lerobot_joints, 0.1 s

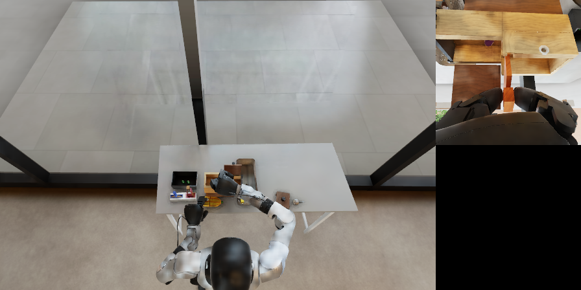R joints -68 -36 73 9 -70 1 -22, 375 39 176, 76 11 -64, -12 99 3, 11, tips -18 90 121, -16 108 113, -53 60 56. L joints 8 33 -36 -19 37 28 41, 280 111 57, 62 -38 -68, 74 0 67, 50, tips 5 53 129, 5 111 133, 42 40 59. Camera -97 22 1204, 53 4 -85, 5 -100 -1
{"right_j1.pos": -67.9, "right_j2.pos": -36.1, "right_j3.pos": 73.0, "right_j4.pos": 8.9, "right_j5.pos": -69.8, "right_j6.pos": 0.9, "right_j7.pos": -21.6, "right_grip.pos": 11, "right_thumb_x.pos": -18.1, "right_thumb_y.pos": 90.3, "right_thumb_z.pos": 121.0, "right_index_x.pos": -16.0, "right_index_y.pos": 108.4, "right_index_z.pos": 113.1, "right_middle_x.pos": -53.3, "right_middle_y.pos": 59.9, "right_middle_z.pos": 56.4, "left_j1.pos": 8.5, "left_j2.pos": 33.3, "left_j3.pos": -36.1, "left_j4.pos": -19.1, "left_j5.pos": 37.0, "left_j6.pos": 28.5, "left_j7.pos": 41.0, "left_grip.pos": 53, "left_thumb_x.pos": 4.6, "left_thumb_y.pos": 52.9, "left_thumb_z.pos": 129.0, "left_index_x.pos": 4.9, "left_index_y.pos": 111.3, "left_index_z.pos": 133.2, "left_middle_x.pos": 42.3, "left_middle_y.pos": 40.3, "left_middle_z.pos": 58.5}

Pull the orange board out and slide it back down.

{"right_j1.pos": -67.4, "right_j2.pos": -36.4, "right_j3.pos": 73.1, "right_j4.pos": 7.3, "right_j5.pos": -70.2, "right_j6.pos": 1.5, "right_j7.pos": -20.7, "right_grip.pos": 0, "right_thumb_x.pos": -18.0, "right_thumb_y.pos": 90.7, "right_thumb_z.pos": 120.9, "right_index_x.pos": -16.2, "right_index_y.pos": 109.0, "right_index_z.pos": 113.4, "right_middle_x.pos": -53.3, "right_middle_y.pos": 59.9, "right_middle_z.pos": 56.3, "left_j1.pos": 8.5, "left_j2.pos": 33.3, "left_j3.pos": -36.1, "left_j4.pos": -19.1, "left_j5.pos": 37.0, "left_j6.pos": 28.5, "left_j7.pos": 41.0, "left_grip.pos": 60, "left_thumb_x.pos": 4.5, "left_thumb_y.pos": 53.6, "left_thumb_z.pos": 128.9, "left_index_x.pos": 4.7, "left_index_y.pos": 110.4, "left_index_z.pos": 133.1, "left_middle_x.pos": 42.3, "left_middle_y.pos": 40.3, "left_middle_z.pos": 58.4}
